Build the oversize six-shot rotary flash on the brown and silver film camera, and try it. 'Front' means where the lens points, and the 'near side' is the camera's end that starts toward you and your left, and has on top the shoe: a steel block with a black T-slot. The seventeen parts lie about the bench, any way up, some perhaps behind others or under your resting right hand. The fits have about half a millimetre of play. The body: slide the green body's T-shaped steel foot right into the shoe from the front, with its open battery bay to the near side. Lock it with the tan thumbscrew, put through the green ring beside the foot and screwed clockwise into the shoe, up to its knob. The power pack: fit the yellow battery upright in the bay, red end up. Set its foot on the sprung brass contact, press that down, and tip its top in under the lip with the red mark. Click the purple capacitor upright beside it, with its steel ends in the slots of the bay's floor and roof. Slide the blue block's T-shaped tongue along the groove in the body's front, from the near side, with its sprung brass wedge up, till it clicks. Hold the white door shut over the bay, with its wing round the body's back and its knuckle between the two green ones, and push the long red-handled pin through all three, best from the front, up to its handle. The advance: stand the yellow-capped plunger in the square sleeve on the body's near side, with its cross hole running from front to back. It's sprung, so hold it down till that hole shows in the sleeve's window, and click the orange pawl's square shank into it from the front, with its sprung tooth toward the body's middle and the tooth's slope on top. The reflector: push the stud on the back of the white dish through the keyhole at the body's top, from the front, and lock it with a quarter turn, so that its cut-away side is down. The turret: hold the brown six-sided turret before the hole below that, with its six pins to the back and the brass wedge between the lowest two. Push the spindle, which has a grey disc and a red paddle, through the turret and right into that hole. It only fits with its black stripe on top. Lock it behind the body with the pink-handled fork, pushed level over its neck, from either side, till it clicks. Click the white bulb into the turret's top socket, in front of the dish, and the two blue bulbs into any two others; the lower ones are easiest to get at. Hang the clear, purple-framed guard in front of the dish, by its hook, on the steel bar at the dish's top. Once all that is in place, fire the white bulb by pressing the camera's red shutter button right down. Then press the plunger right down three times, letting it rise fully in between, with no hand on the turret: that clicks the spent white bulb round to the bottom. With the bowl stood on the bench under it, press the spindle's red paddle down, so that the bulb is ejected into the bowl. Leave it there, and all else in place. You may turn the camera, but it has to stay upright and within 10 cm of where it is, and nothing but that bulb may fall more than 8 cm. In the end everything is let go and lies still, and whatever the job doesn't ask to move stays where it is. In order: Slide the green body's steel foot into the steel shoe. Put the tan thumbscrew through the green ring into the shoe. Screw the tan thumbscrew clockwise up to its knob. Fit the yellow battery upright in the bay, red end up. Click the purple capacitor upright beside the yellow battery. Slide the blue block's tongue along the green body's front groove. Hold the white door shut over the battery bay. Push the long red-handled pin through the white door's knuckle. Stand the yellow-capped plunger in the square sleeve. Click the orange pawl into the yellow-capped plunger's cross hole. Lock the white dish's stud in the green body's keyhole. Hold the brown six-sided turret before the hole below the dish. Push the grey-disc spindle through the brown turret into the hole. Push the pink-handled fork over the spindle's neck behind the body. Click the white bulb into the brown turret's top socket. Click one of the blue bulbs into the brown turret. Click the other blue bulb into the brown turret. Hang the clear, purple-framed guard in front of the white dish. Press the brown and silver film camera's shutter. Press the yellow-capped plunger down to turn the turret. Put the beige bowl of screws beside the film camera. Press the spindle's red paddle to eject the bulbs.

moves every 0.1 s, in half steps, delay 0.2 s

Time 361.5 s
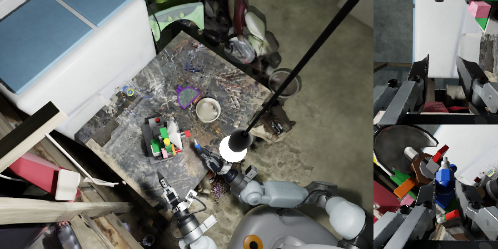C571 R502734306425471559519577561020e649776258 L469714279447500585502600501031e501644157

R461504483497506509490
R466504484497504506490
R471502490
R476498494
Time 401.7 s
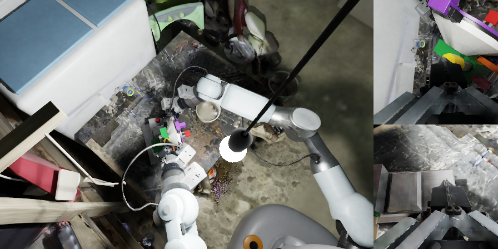C571 R461747344425565483478500598000e598698316 L478699306483563575562567458000e508637161

L503532497e484518499
L504528496e484520499
L506524497
L504522498
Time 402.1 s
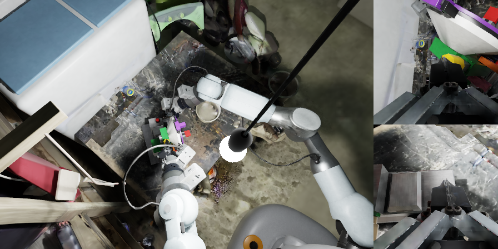C571 R461747344425565483478500598000e598698316 L477703306482563576561567459000e506639161

L504528498
L503528497
L503520497
L503514497e490512499
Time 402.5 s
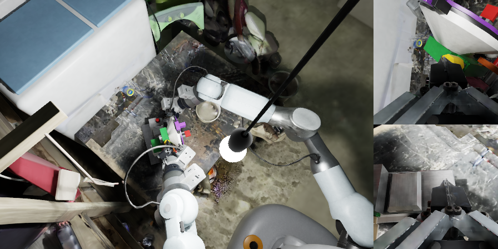C571 R461747344425565483478500598000e598698316 L478705306482563575562567458000e504641161

L503510497e491512497
L503510497
L503510497
L503510497
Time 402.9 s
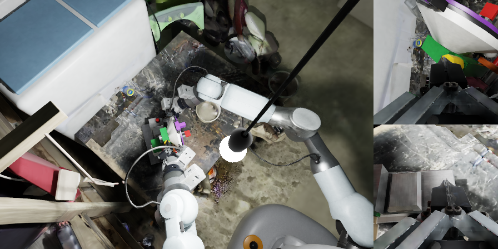C571 R461747344425565483478500598000e598698316 L478706306482563576561567458000e504642161

L503510497
L503510497
L503510497
L503510497
L501508499
L501508499
L501508499
L501508499
L501508499
L501508499
L501508499
L501508499
L501508499
L501488499
L501468499
L500452500
L497438506
L497452506
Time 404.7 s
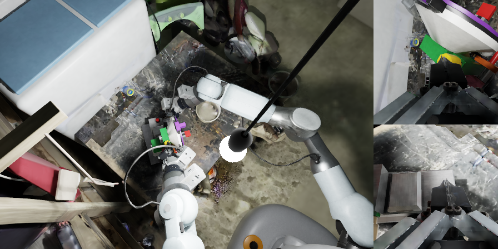C571 R461747344425565483478500598000e598698316 L478702305483565574562565456000e504641161

L497472506
L497506503
L497526503
L499544501
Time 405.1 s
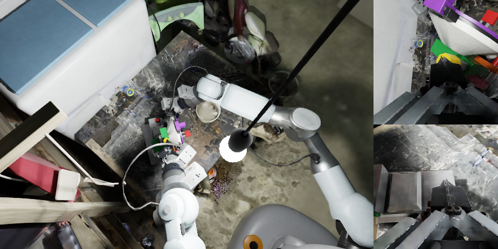C571 R461747344425565483478500598000e598698316 L478699306483564575562566458000e505640160

L500550500
L501534499
L500510500e493510499
L500508497e493510499
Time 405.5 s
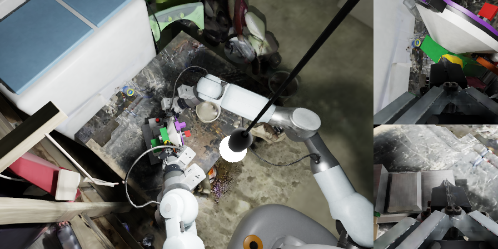C571 R461747344425565483478500598000e598698316 L478706306483563575562567458000e503643161

L501508499
L501488499
L501468499
L499452501
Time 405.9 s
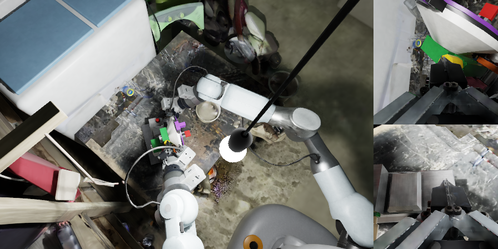C571 R461747344425565483478500598000e598698316 L478706306483564575562566458000e503643160

L496438504
L496454504
L497472506
L497506506
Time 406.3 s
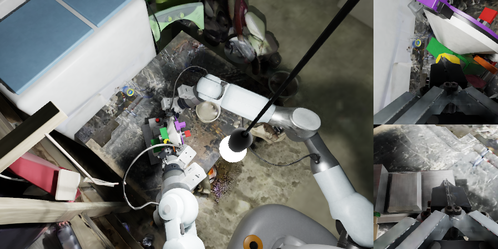C571 R461747344425565483478500598000e598698316 L478699305483565574562566457000e504641160

L499526504
L500542503
L500550500
L501532499
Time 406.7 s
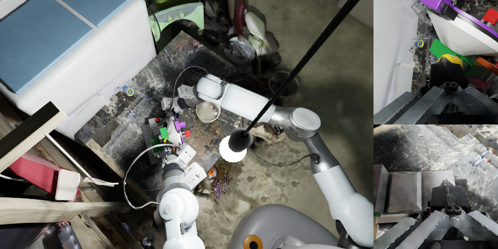C571 R461747344425565483478500598000e598698316 L478704306483564575562566458000e503642160

L499510499
L500508497
L500508497
L500488497
